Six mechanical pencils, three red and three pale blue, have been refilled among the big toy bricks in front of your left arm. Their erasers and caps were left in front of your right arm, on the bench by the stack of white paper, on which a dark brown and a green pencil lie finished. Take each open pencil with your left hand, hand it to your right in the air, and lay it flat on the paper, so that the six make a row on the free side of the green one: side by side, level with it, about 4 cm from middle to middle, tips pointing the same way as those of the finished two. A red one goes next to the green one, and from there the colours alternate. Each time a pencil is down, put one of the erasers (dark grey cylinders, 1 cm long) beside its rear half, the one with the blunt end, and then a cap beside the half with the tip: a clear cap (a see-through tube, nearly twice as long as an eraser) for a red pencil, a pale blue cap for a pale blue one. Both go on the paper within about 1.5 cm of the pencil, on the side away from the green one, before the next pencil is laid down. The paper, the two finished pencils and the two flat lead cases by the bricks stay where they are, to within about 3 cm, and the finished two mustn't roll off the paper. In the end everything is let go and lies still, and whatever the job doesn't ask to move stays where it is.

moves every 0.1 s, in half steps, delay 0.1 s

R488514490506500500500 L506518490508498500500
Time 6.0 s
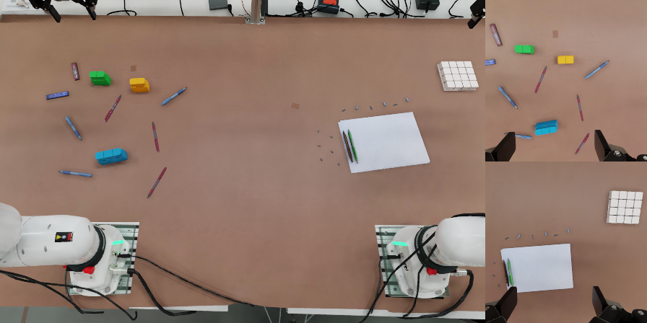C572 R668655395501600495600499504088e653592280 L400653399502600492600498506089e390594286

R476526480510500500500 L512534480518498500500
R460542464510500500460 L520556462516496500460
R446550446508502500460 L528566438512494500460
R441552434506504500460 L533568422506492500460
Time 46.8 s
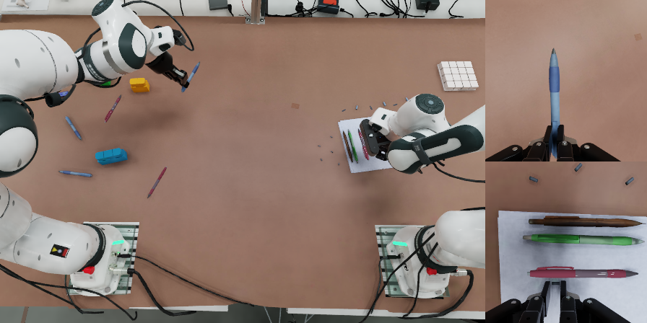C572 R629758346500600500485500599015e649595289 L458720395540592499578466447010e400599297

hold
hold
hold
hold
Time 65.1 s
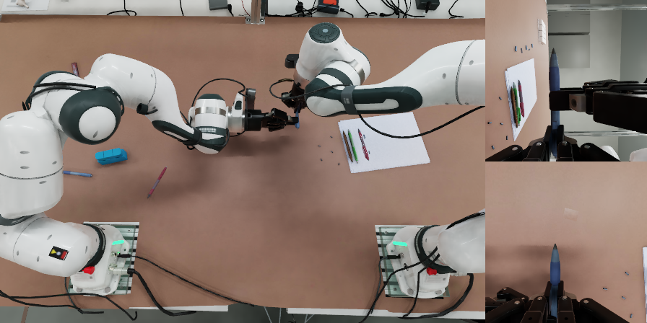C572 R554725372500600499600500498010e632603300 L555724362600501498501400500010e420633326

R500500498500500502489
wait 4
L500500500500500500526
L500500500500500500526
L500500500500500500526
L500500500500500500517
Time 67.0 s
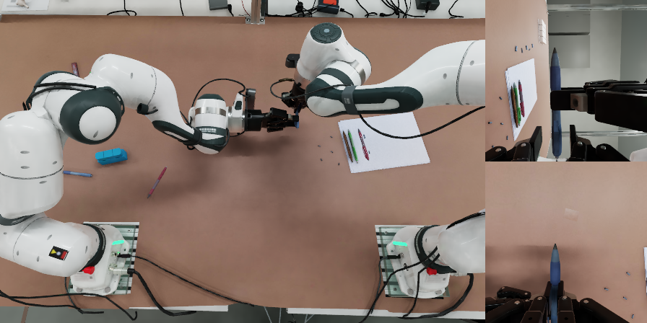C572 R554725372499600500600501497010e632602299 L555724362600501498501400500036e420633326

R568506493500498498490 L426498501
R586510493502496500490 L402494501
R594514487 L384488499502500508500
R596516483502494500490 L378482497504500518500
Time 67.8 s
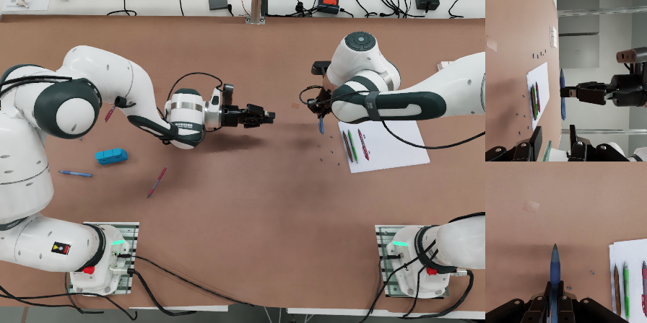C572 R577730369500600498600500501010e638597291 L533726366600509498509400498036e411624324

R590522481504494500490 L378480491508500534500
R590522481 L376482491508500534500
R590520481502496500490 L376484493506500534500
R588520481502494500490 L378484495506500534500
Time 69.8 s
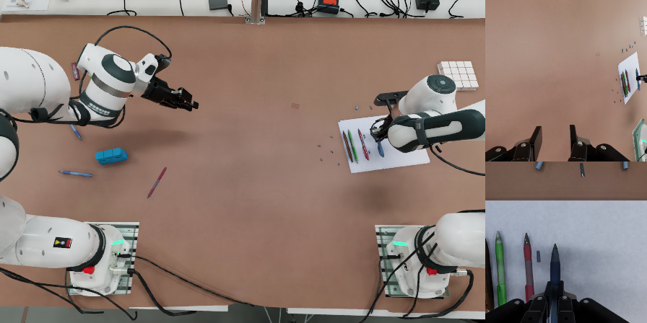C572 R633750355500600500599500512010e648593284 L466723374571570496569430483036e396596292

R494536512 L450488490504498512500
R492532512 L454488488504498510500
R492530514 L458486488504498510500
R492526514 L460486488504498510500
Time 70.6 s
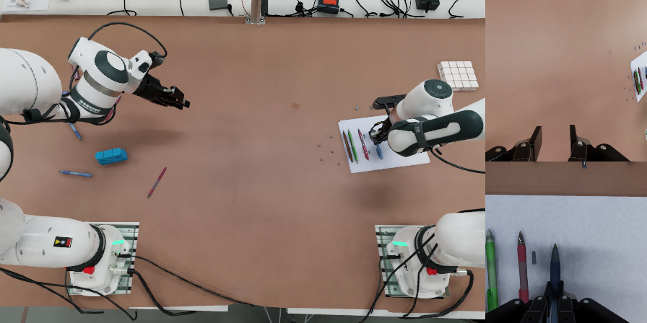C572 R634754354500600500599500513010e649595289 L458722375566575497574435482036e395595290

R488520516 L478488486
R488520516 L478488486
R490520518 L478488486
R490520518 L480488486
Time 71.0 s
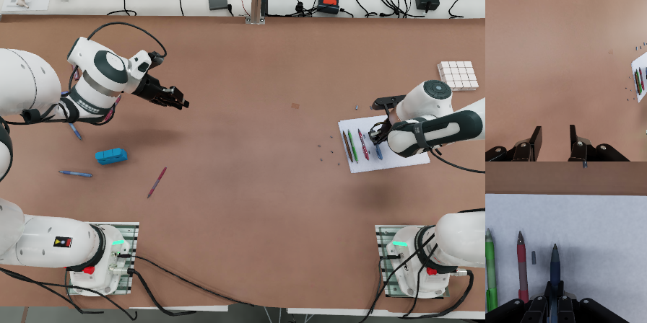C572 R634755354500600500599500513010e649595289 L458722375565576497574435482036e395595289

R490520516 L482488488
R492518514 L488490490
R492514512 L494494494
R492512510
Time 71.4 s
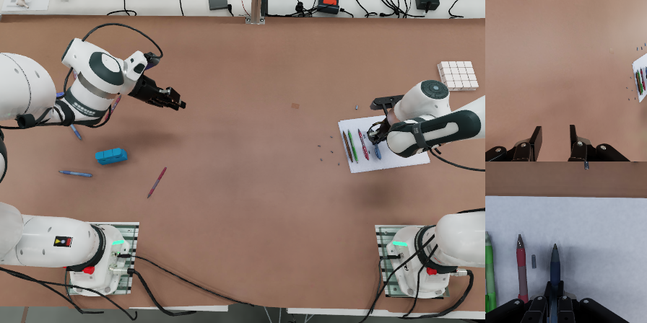C572 R633756355500600500599500513010e649596291 L455721374565576499575436482036e395594286

R494510508 L502504502
R498506504 L504506504
L504506504
L504506504
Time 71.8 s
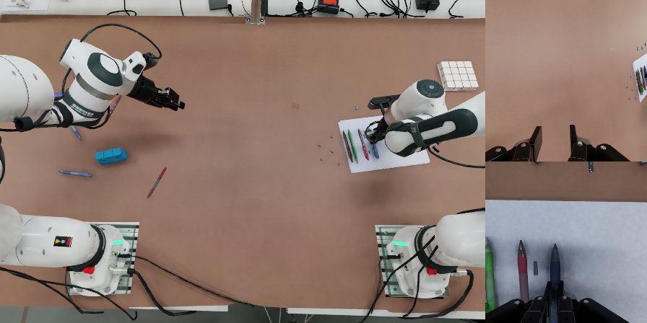C572 R632758356500600499599500513010e649597294 L455720373564577499575437482036e395594284

R502496498 L504506504
R500496498 L504506504
R500496498 L504506504
R502496498 L504506504
R502496498 L504504504
R502496498 L504504506
R502496498 L504502506
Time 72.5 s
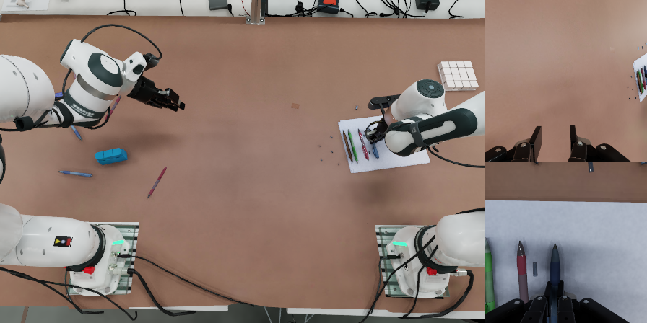C572 R632758356500600499599500513010e649597295 L455721373564577499575437482036e395594285

R502496498 L504500506
R502496498 L504498506
R502496498 L502498504
R502496498
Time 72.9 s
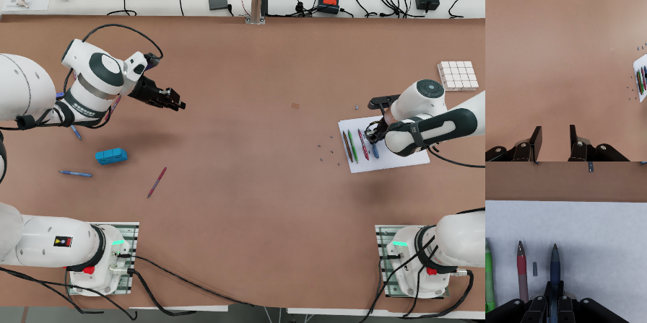C572 R632758356500600499599500513010e649597295 L455721373564577498575436482036e395594286

R502496498
R502496498
R502496498
R502496498500500500514
R500498496500500500510
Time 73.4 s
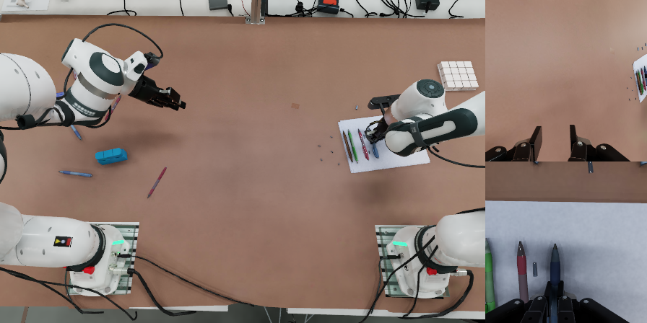C572 R632758357500600500599500513010e649597294 L455721374564577499575436482036e395594286

R500498496500500500510
R500500496
hold
hold
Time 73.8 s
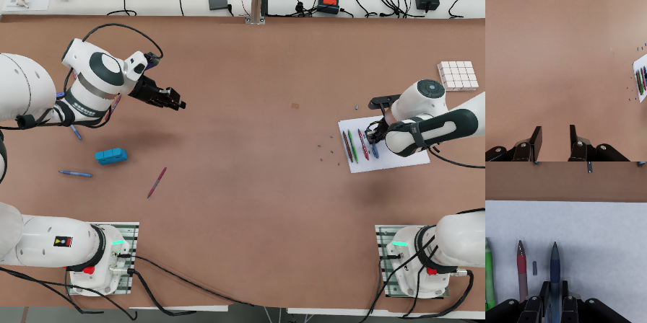C572 R632758356500600500599500513020e649597294 L455721374564577499575436482036e395594286

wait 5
R500480500 L482498502502502506500
R500462500500496500500 L466498504502502510500
R488454496500480500518 L438496508502504518500
R480452488498464500518 L418492511504502524500
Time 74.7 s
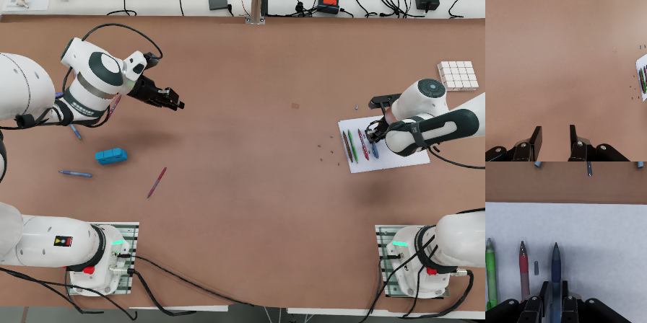C572 R632756357500600501599500514020e649596292 L453722374562578498576438481036e394594286

R466464480498452500517 L404484515504502526500
R458478476498448500500 L400478513506502528500
R452490474498446502500 L400476511506502528500
R450496474496444502500 L402474509504502528500
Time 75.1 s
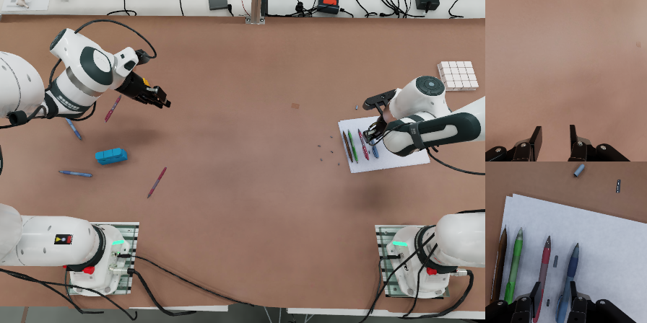C572 R627751355501600502593499536038e647594286 L439723377551586498583449478036e393594285

R448498476496444502500 L404476507504502528500
R444498478496444502500 L404476507504502528500
R442498478496444502500 L404478507504502526500
R440498478498444500500 L404478507504502526500
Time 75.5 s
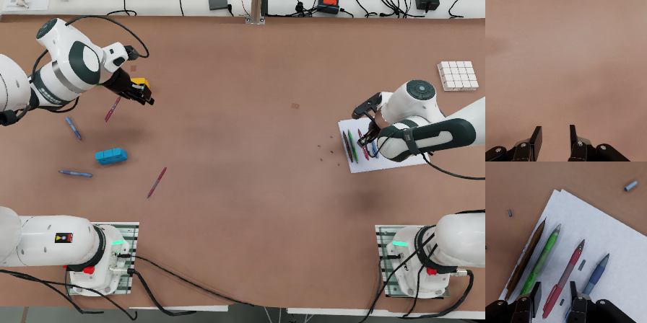C572 R620751352500600501580499560038e645593285 L425722379538592498589463475036e391593282

R442498478498444500500 L402478507502502528500
R442498480498444500500 L402476505502504528500
R444498480498442500500 L404476507502504528500
R446498482498442500500 L404476505502504528500
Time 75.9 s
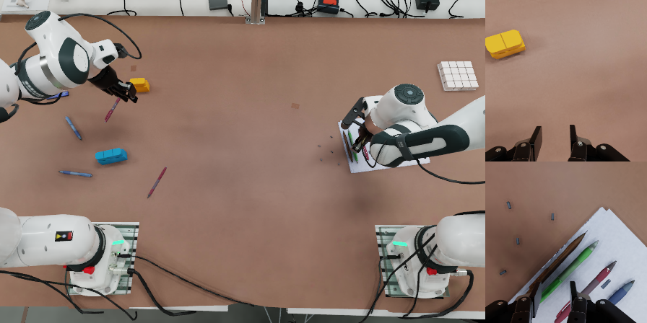C572 R611750349500600501561499579038e643593284 L410721381524597499593476472036e390592281

R446500484498440500500 L404476503502502528500
R444500484498440500500 L404478503500502526500
R442500486498440498500 L404484503500502526500
R440500488498440498500 L404492505500504528500
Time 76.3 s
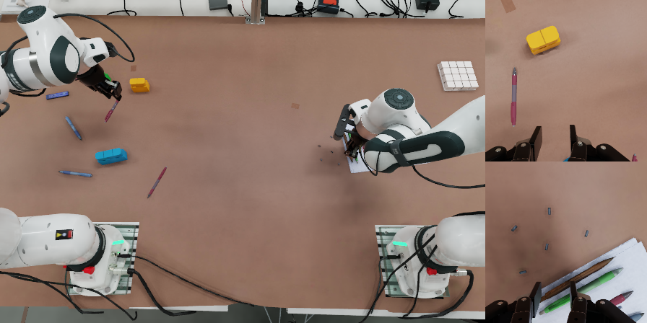C572 R604750345499600501536499593038e642593284 L396721383511599500595490469036e389592281

R438502490498440500500 L410510505500504520500
R436502489496440500500 L418526507500504512500
R436504489496440500500 L430552509500504506500
R434506489496442500500 L438574512500506504500
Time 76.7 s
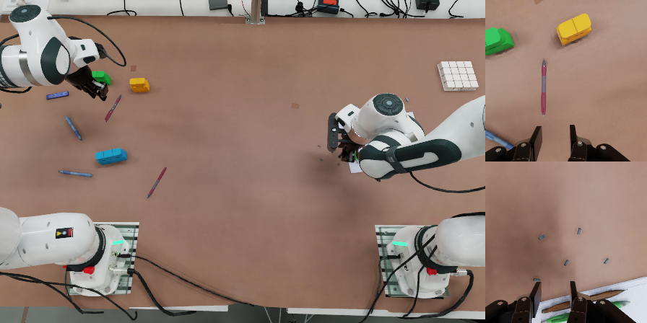C572 R596749343500600502509498600038e640593283 L383722384501600500595499468036e387593283

R432512489494442500500 L454592512500508502500
R430516487494442500500 L468600508500508502500
R438530492492442500500 L482602506500506502500
R448540496492448502500 L488592502
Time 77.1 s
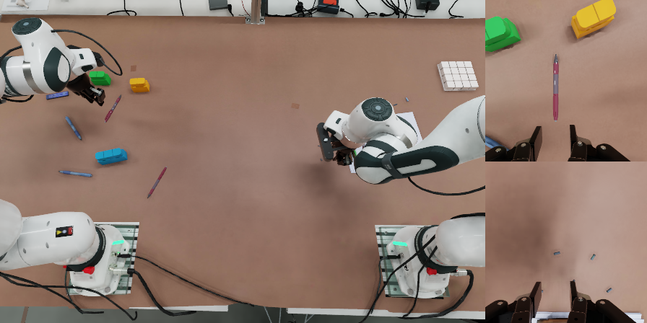C572 R589749340501600503481497598038e639594283 L376734385501600500594499467036e385596291

R460542500492460502500 L492570502
R470542504492474502500 L492556500
R476540510492484504500 L490544502
R478536512494490504500 L490536502
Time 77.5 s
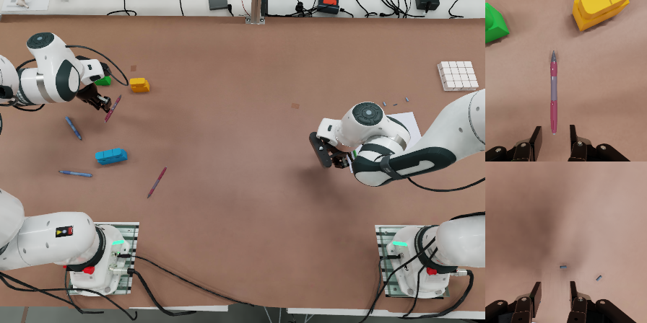C572 R586752338502600502464499593038e638595288 L376746385501600499594499466036e383599299

R478530512494494504500 L490524502
R478528510496496504500 L490522502
R478526510496496504500 L490520502
R478526508496496504500 L490520502
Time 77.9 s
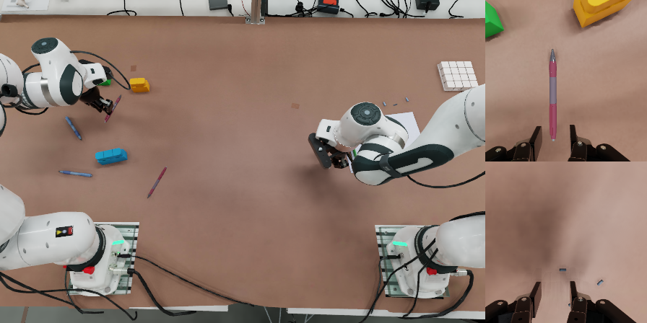C572 R586754339501600501462499592038e638597291 L376750385501600499594499466036e383601302

R480526508 L492522502
R480528508 L492522502
R480526510 L492516502
R480526510 L492510504
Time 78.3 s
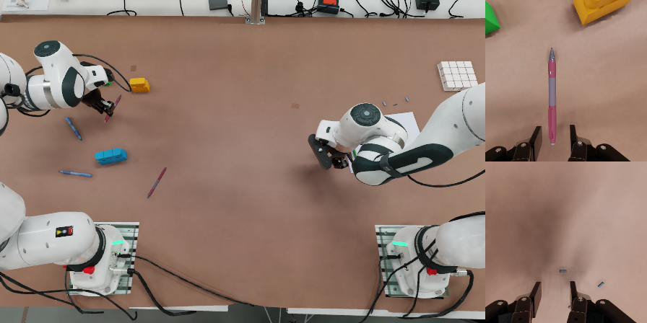C572 R586755339501600501460499592038e638597292 L376753385501600499594499466036e383602304

R478524508 L490504504
R478522508 L490502504
R478522508 L490500504
R480520508 L490500504
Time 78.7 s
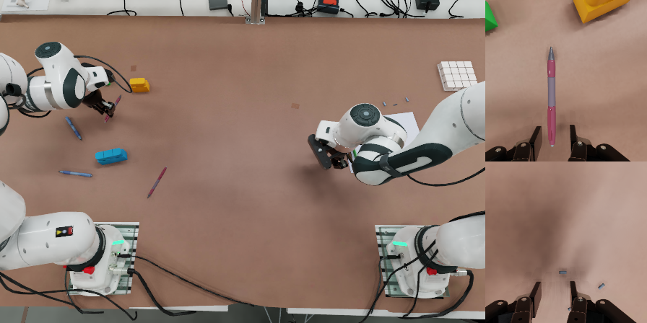C572 R586756339501600501460499592038e638598293 L376753385501600499594499466036e382603304

R482520506 L494500504
R488518504
R492514502
R498506500 L504502502
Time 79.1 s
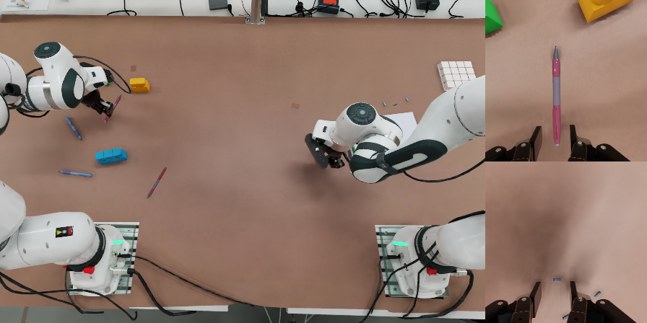C572 R584759340500600500460500592038e637600297 L375753385500600500594500465036e382603305

R500500500
R502496498
R504494498
R504494498
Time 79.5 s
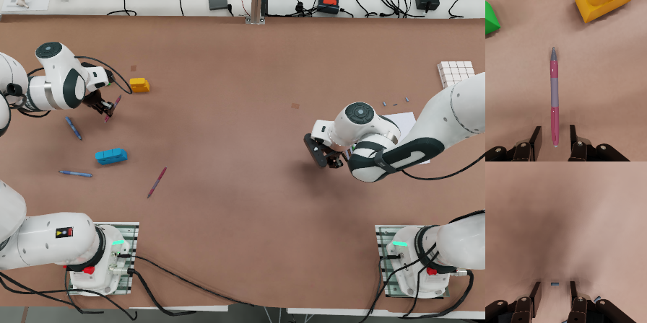C572 R583760340499600499460501592038e637601299 L375754385500600500593500464036e383603305

R504494498
R504494498
R504494498
R506494498
R506494498
R506494498
R506494498
R506494498
R504496500
R504496500
hold
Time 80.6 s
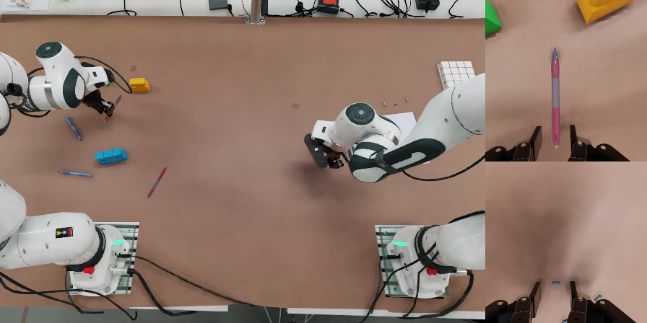C572 R583759340500600500460500592038e637600298 L375754385500600500594500465036e383603305

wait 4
R498504500
R498506500
R498506500
R498506500
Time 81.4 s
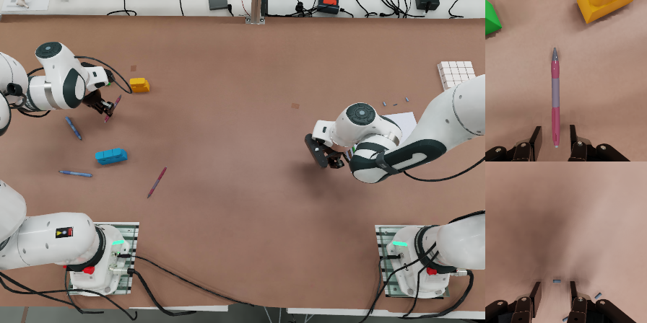C572 R584759340500600500460500592038e637600297 L375754385500600500594500465036e383603305

R498506500
R498506500
R498506500500500500462
R498506500498500500462
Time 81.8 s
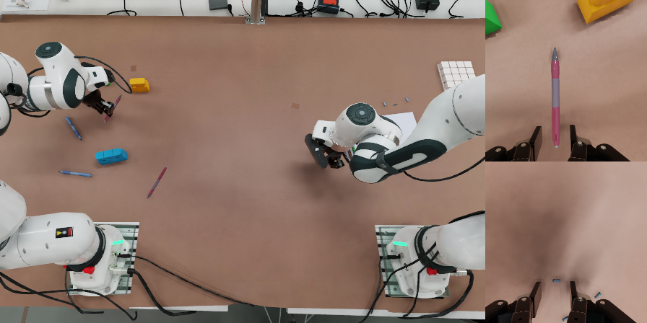C572 R584759340500600500460500592037e637600297 L375754385500600500594500465036e383603305

R496506498498500500463
R496504498498500500481
R496504498
R498504498
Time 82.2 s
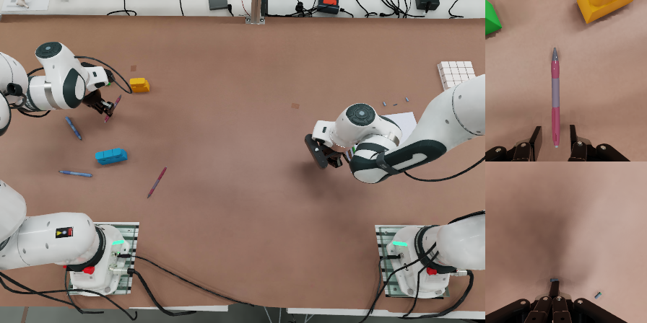C572 R584759340500600500460500592000e637600297 L375754385500600500594500465036e383603305

R498504500
R498504500
R498504500
R498504500
R498504500
R498504500
R498504500
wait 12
R498496500498500500538
R498490500498500500538
R498484500498500500537
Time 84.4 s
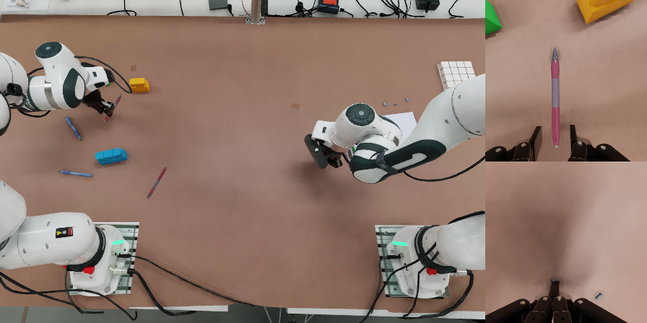C572 R584759340500600500460500592008e637600298 L375754385500600500594500465036e383603305

R498480498500500502522
R502478500500500500509
R506480504
R508480504
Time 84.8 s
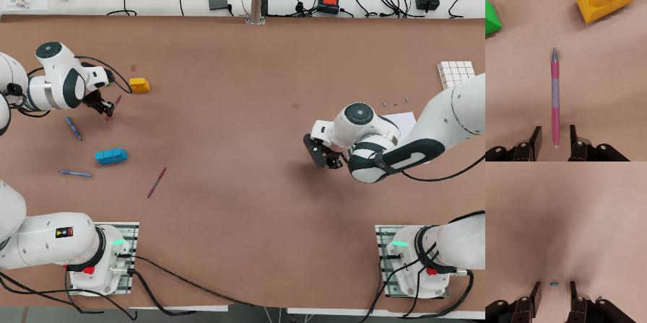C572 R583759339500600499462501592037e637600298 L375754385500600500594500465036e383603305

R508482504
R508482504
R508482504
R510482504
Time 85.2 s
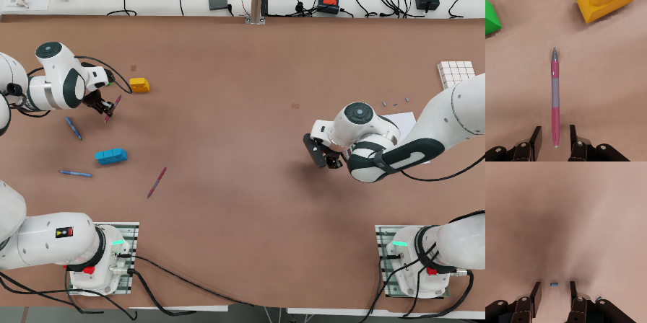C572 R582759339500600498462501592037e637600298 L375754385500600500594500465036e383603305

R510482504
R510484504
R508488500
R506494496
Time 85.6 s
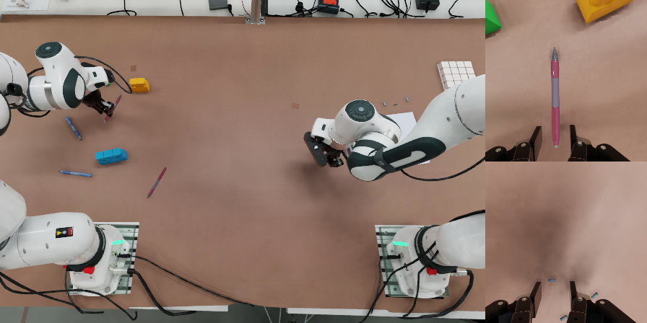C572 R583757340500600499461501592037e638599297 L375754385500600500594500465036e383603305

R506498494
R504502492
R500502496
hold
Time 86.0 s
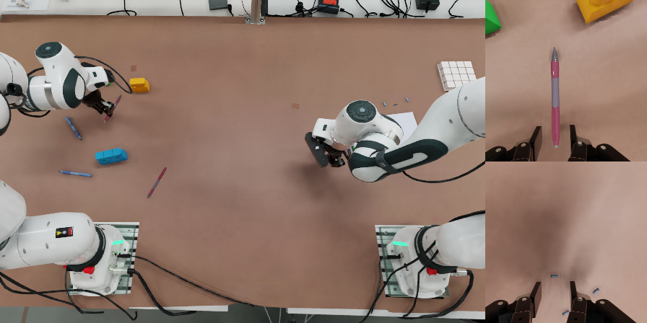C572 R584756340501600500461501592037e638599295 L375754385500600500594500465036e383603305

R496502500
R496502502
R496502502
R496502502
R496502502
R496502500
hold
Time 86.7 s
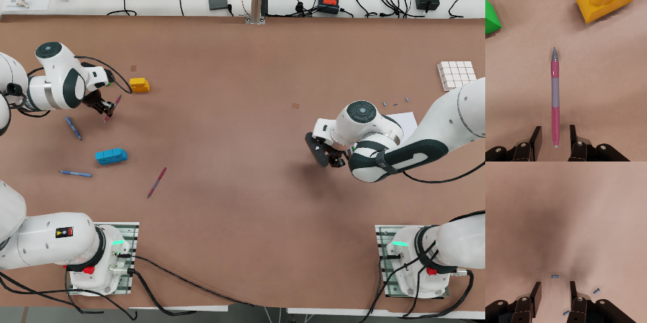C572 R584756340501600500461501592037e638599295 L375754385500600500594500465036e383603305

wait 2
R498506496500498502500 L498508498
R498510494 L498516498
R498512494 L496520498
R500514496500496500500 L496522500
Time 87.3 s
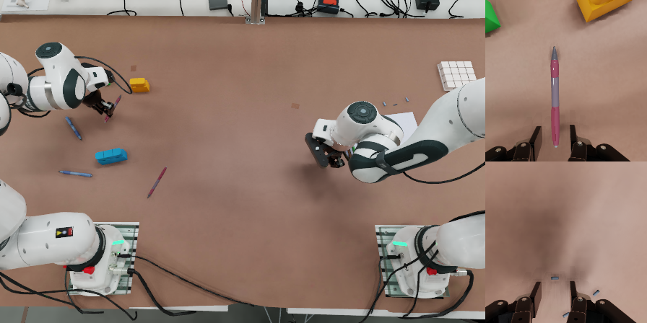C572 R583757339500600500461500592037e638599295 L375754385500600499594500465036e383603305

R500514498 L496522504
R500516500 L496518508
R500516502 L498516510
R500516502 L498514510
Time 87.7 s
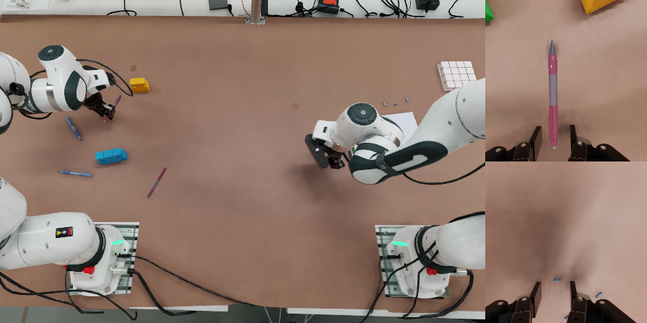C572 R583757339500600500460500592037e637599295 L375757384500600498594499465036e382604307

R500516502 L498510510
R498516502 L498508510
R498516500 L498506510
R498518500 L498506510
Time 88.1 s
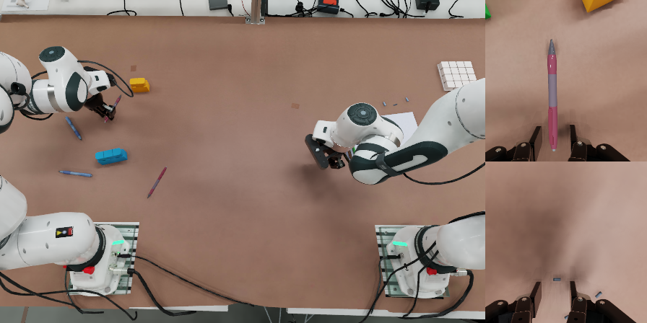C572 R584757339500600500459500591037e637599295 L375758384500600498594499465036e382605307

R498516500 L498506510
R496512502 L498506510
R496508504 L498508508
R494502508 L498506504
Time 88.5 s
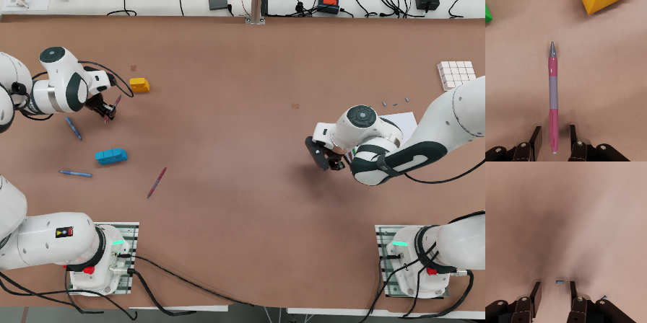C572 R584759338500600500459500591037e637600297 L375758384500600499594500465036e382605308

R496500508 L498504502
R498498504 L498502502
R500500502 L498500500
L498500500
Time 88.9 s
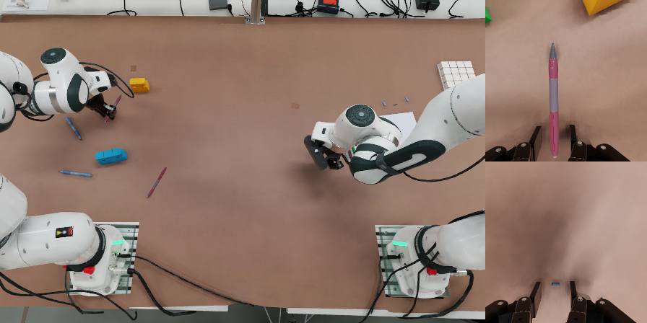C572 R583760339499600500459500591037e637600298 L375759385500600500594500465036e382605309

hold
hold
hold
R502500500500500498462 L498500500500500500464
R502500500500500498462 L498500500500502500464
